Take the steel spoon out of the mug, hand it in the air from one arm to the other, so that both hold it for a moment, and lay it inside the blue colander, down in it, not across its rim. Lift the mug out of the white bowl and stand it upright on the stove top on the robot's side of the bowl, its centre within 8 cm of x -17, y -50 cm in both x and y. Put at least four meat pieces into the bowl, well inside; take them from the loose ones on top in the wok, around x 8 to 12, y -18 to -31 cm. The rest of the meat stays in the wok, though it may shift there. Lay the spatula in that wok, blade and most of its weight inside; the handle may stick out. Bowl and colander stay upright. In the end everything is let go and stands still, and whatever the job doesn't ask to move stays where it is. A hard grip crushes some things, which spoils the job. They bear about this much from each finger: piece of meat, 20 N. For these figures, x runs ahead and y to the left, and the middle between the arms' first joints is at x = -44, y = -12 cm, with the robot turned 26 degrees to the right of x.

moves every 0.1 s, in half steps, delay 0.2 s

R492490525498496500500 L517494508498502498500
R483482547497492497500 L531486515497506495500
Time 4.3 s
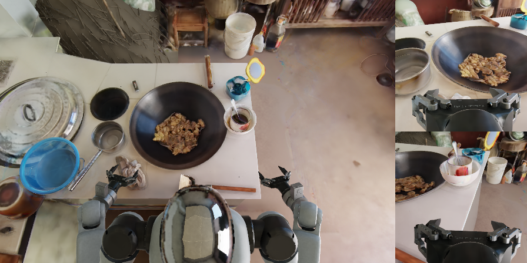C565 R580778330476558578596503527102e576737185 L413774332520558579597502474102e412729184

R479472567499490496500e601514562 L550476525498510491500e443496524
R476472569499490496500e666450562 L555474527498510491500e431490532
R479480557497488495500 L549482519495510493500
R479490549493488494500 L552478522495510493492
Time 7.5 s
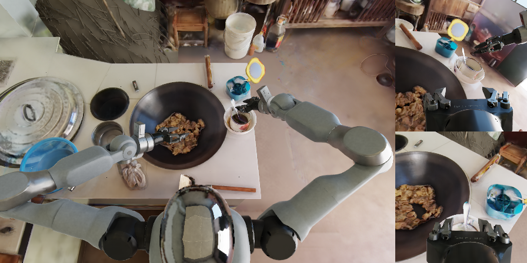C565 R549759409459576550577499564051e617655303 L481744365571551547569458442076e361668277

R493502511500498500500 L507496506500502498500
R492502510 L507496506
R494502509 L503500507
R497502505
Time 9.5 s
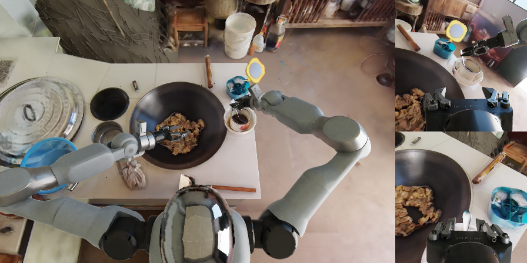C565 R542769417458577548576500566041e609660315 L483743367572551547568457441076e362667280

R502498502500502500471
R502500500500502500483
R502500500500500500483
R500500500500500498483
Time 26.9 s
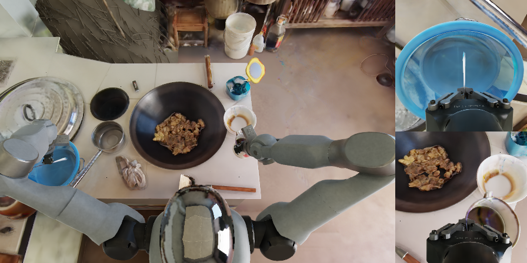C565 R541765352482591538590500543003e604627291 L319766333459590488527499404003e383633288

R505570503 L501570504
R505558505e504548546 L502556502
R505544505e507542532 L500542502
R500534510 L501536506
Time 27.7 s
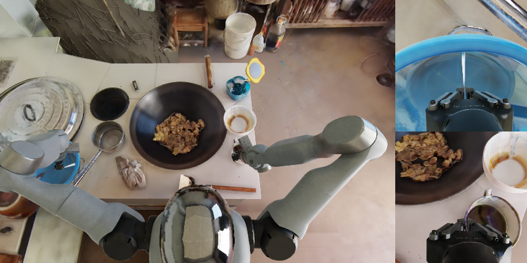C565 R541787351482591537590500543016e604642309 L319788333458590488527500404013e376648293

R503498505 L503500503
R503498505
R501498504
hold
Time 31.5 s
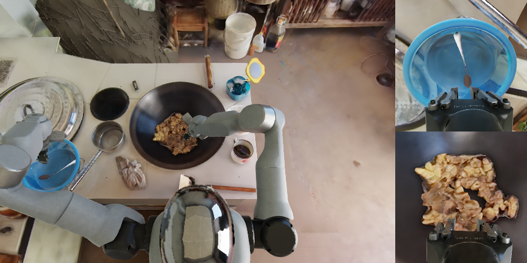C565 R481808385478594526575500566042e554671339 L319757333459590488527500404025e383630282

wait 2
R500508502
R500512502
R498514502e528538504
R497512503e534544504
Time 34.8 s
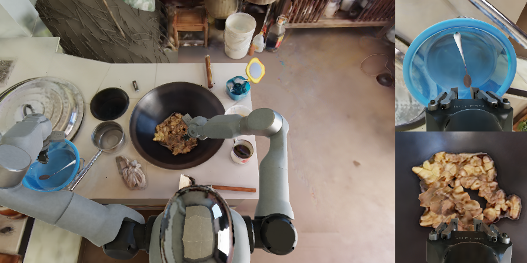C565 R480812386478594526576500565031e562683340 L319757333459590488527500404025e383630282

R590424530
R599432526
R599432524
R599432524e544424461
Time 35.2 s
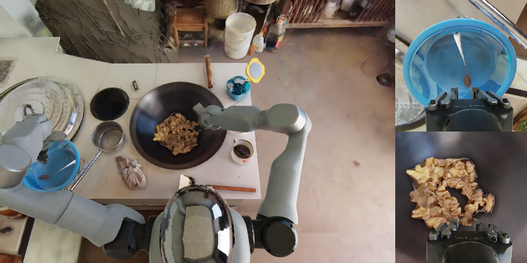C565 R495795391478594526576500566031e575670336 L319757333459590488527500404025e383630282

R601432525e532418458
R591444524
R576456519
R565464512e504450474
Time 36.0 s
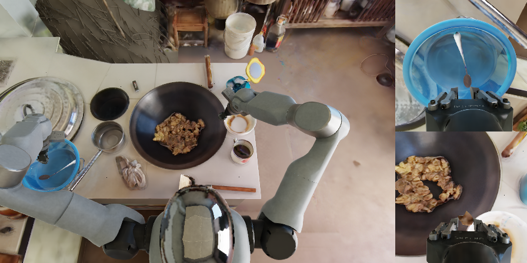C565 R528775398477594526575500566031e588647323 L319757333459590488527500404025e383630282

R562524516e487492503
R560538516
R551540511
R532554503
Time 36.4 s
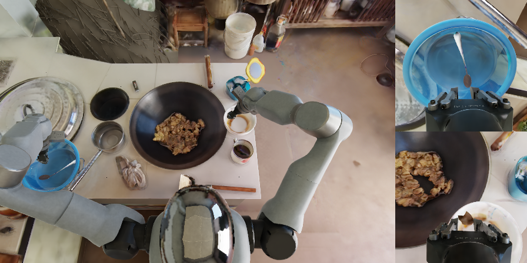C565 R540778401477594526575500566031e588647322 L319757333459590488527500404025e383630282

R518566504e484534525
R513568499e480534526
R509564498
R504566501
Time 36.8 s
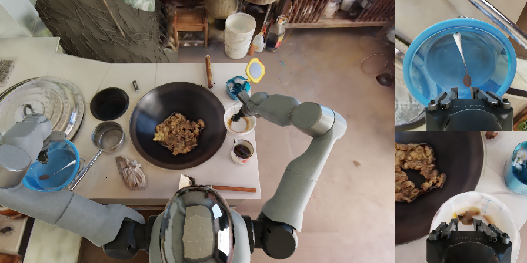C565 R545789402477594527576500565031e588653326 L320757333459590488527500404025e383630282

R504544499498500500514
R502516498498500500512
R501498504500500500508
hold
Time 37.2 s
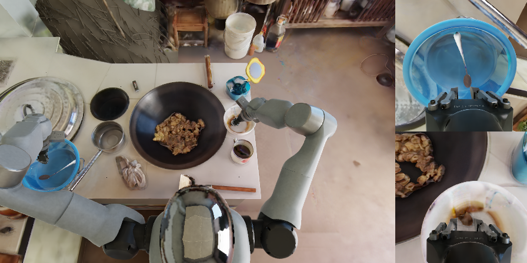C565 R546799402477594526576500565037e586659329 L319757333459590488527500404025e383630282

hold
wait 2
R500474500
R500450500
R496416499
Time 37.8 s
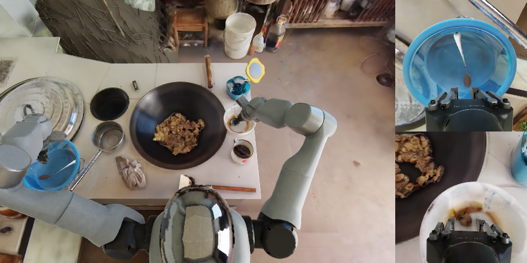C565 R546798402478594525576501565041e586658328 L319757333459590488527500404025e383630282

R492400492
R478394481
R468398468
R470418469e478428460
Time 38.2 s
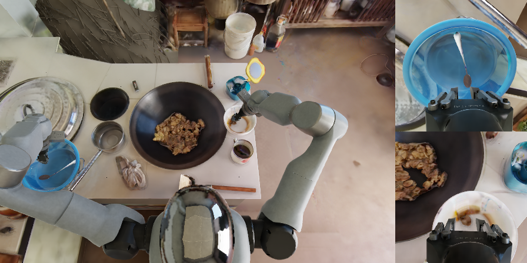C565 R546785402478594525576500565041e587649324 L319757333459590488527500404025e383630282

R477436476e473440467
R491470484
R499492494
R503502497
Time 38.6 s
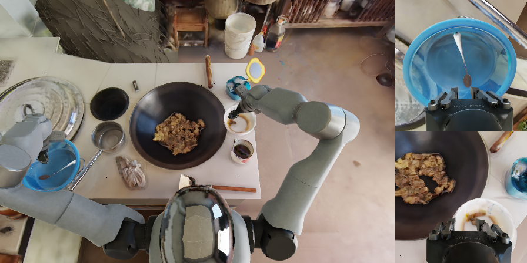C565 R540767396477594526576500565041e585635316 L319757333459590488527500404025e383630282

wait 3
R496504501500498500500e497504503
R477512511502488498500e488514516
R452526524504476499500e478530534
R423538532504466499500e466548550
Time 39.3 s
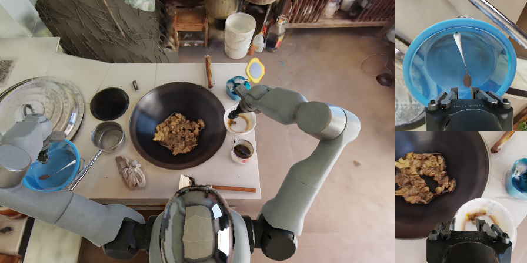C565 R539767396477594525574500567041e583636317 L319757333459590488527500404025e383630282

R404552534504458499500e458564558
R383562529504452499500e449578562
R373574517502448500500e445592562
R366580503500446502500e442602557
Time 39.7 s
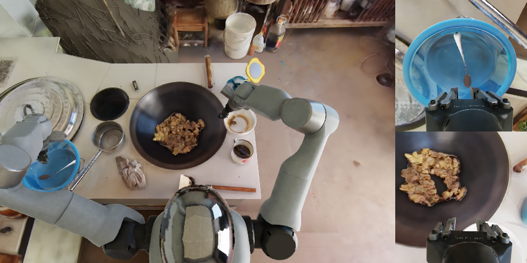C565 R523775401473594522554496584041e576645326 L319757333459590488527500404025e383630282

R373584492498450502500e440606548
R379584481497454503500e440606538
R392580472497458503500e444602529
R411574468496466501500e453594518
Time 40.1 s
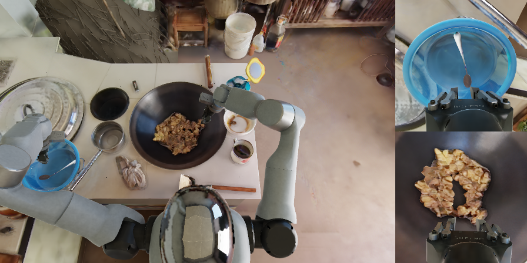C565 R498792400467594509517497598041e565665336 L320757333459590488527500404025e383630282

R427560471496474501500e459580511
R448544478498480502500e468560505
R470526487498488502500e481536502
R486510497e494516501
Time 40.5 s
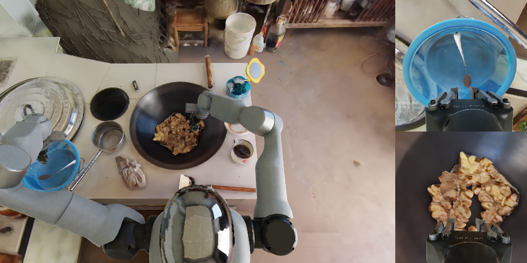C565 R482806393466594498493499600041e556682340 L319757333459590488527500404025e383630282

R495502503
hold
hold
hold
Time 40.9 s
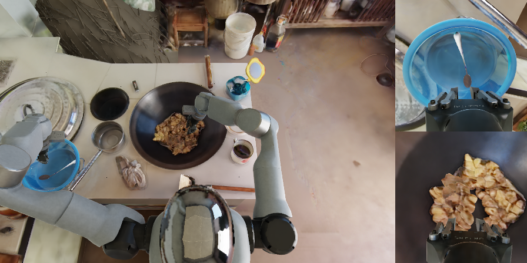C565 R479808392466594496489500599041e554686340 L319757333459590488527500404025e383630282

R498504500
R496510501
R496512501
R494512499
R494512499
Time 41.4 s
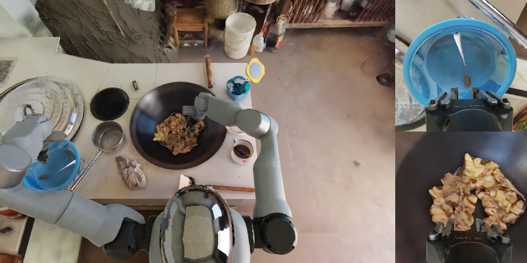C565 R479809392466594496489500599041e554687340 L319757333459590488527500404025e383630282

R494512499
R496512499
R496512499
R496512499
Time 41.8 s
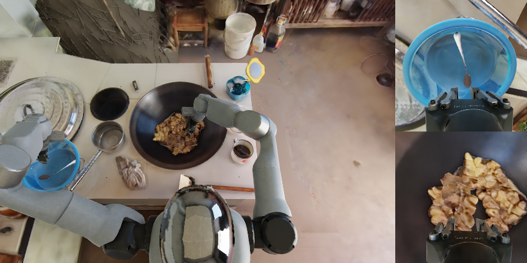C565 R478812392466594496489500599041e554691340 L319757333459590488527500404025e383630282

R494512499
R494512499
R494512499
R496510499502502500500
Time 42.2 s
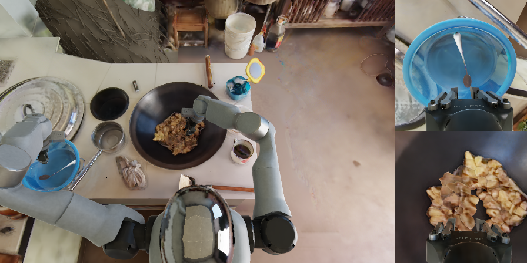C565 R477814392466594496489500599041e554694340 L319757333459590488527500404025e383630282

R498504500502502500495
R500500498500500500495
R500500502500500500490
R499500504500500500490
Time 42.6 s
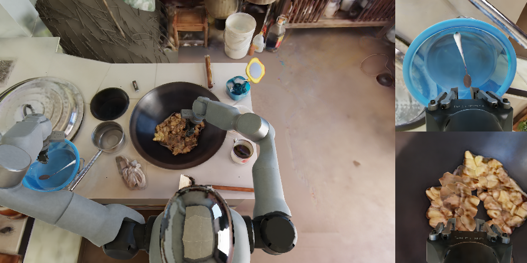C565 R477816392466594497490500599039e554696340 L319757333459590488527500404025e383630282

R500500502500500500490
R500500498500500500490
R500500498500500500490
R500500498500500500490
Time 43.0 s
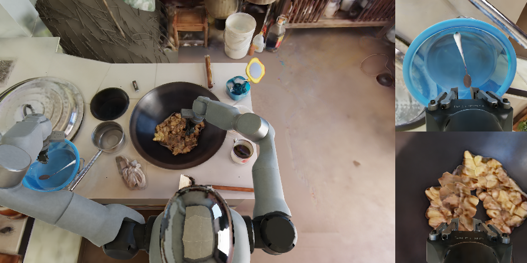C565 R477815392466594497490499599028e554696340 L320757333459590488527500404025e383630282

R500500500500500500495
R500500500500500500495
R500500500500500500495
R500500500500500500505
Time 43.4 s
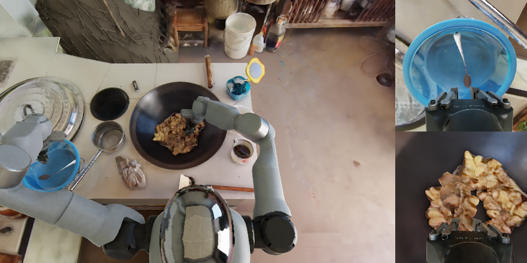C565 R477815392466594497490499599027e554695340 L320757333459590488527500404025e383630282

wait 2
R510476500
R520452502
R550434505500512500500
R575428504500522500500
R578440501500524500500
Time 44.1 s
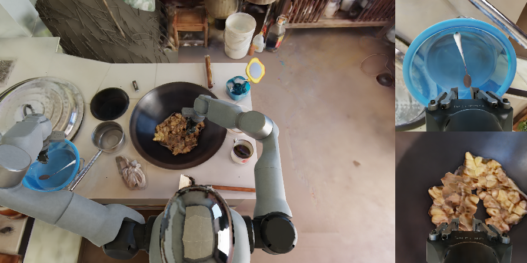C565 R480810392466594497491500600027e559691340 L320757333459590488527500404025e383630282

R564454498502522502500
R559462495500522502500
R538476496500514500500
R551462503502520500500
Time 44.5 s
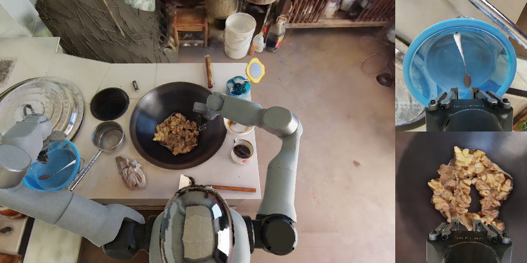C565 R495799392466594503509500600027e575681337 L320757333459590488527500404025e383630282

R576446501500530502500
R599434506502536500500e575430457
R594432503502536500500e561422454
R597436499500534498500
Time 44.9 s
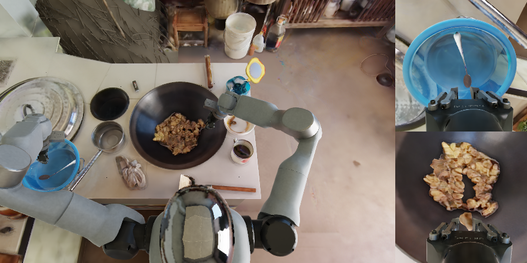C565 R508791392467594509527501596027e589675332 L320757333459590488527500404025e383630282

R600438502500534500500
R586450501502530500500e545448453
R573462502502526500500e525444461
R567470501500522498500
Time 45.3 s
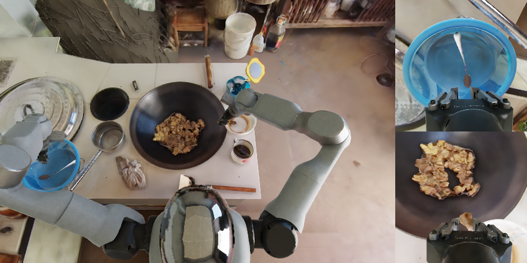C565 R527779393470594517551501586027e602664322 L320757333459590488527500404025e383630282

R571490504500524498500
R571508504500524498500e515478477
R562514499500520500500e502472484
R557528502500516498500
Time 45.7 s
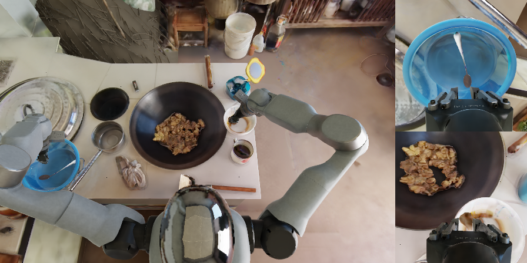C565 R540775393473594522565501576027e607657315 L320757333459590488527500404025e383630282

R551544501500516498500
R543546499500514500500e490496506
R527554500500508500500e475496519
R520562502
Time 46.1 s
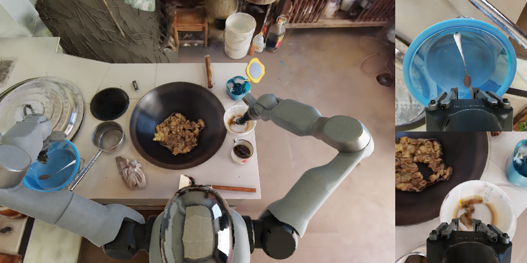C565 R551781393476594525574501568027e608656314 L320757333459590488527500404025e383630282

R512558501500504498500
R511560498
R503560503e473522529
R502538500498500500514e474510523
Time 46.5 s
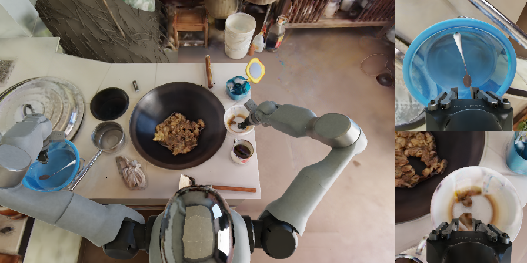C565 R553791393477594526576500566027e605658317 L320757333459590488527500404025e383630282

R506514499498500498512
R505500505502500498509
R503498505
hold
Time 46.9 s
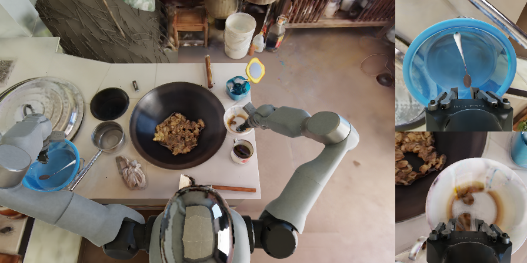C565 R553799393477594526576500565038e602661321 L320757333459590488527500404025e383630282

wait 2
R502472502
R502446502
R487412505
R475394503e481424475
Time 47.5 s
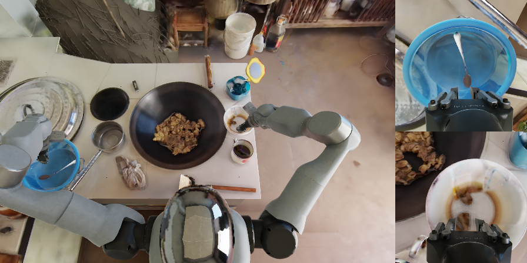C565 R554796393478594526576499565039e602658320 L320757333459590488527500404026e383630282

R449392509e459420483
R434402510
R439426507
R449440509e446450496
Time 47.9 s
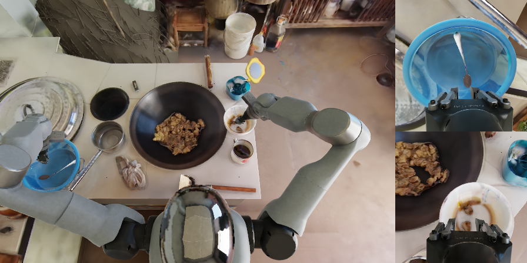C565 R548776394478594526576500565039e598645316 L320757333459590488527500404026e383630282

R472470504e457464501
R493488503
R505502497
hold
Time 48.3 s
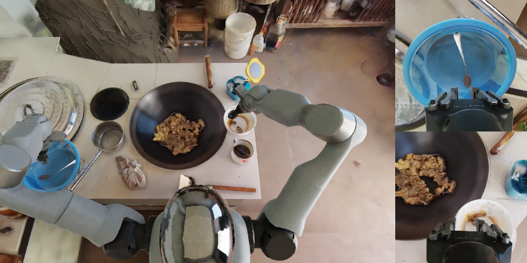C565 R539766396478594527576499565039e590637315 L320757333459590488527500404026e383630282

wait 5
R490506506e494506507
R467524521502500498500e480520526
R432548538505500495500e460544552
R392570541507500495500e441566571
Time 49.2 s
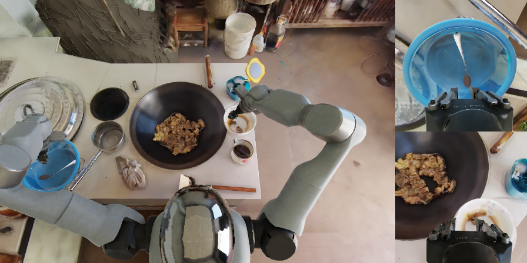C565 R538767396478594527576499565039e589639317 L320757333459590488527500404026e383630282

R359588536507502497500e427588578
R332602518504502499500e417608578
R315608493500504502500e411622570
R314608469497508505500e410628556
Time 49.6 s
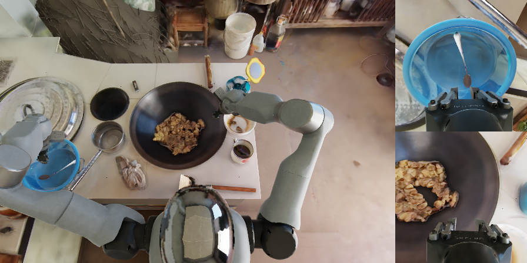C565 R517781404482593532577493563039e577653329 L320757333459590488527500404026e383630282

R328598451494510507500e416624538
R352584440490510506500e427610523
R385562446490508506500e444586510
R431536462493506505500e466554505
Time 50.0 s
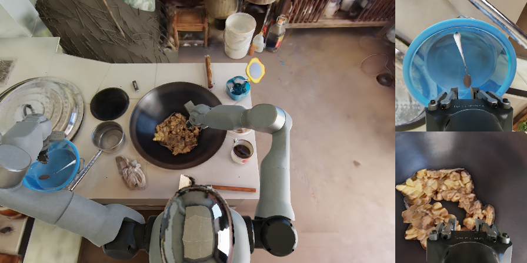C565 R482801398482593531581496559039e561675339 L320757333459590488527500404026e383630282

R472514486e487522501
R494502501
hold
hold
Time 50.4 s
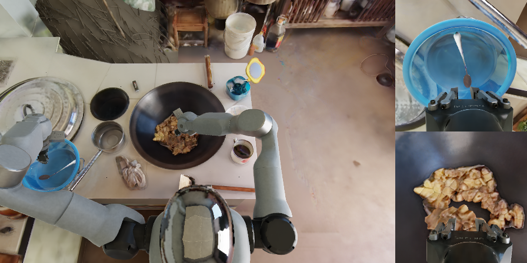C565 R470808392481594528583500556039e554686340 L320757333459590488527500404026e383630282

hold
R498506502
R497510503
R497514503
R497514503
